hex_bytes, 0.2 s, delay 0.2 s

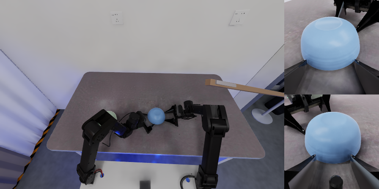R 177 784 454, -90 42 10, 11 1 99, 62. L 55 788 426, 74 44 51, 53 8 -84, 88. Camera 800, 0 76 65, 100 0 0

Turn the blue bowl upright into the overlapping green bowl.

8137FF8007F27EF8225088497E97DE80580A9DB033
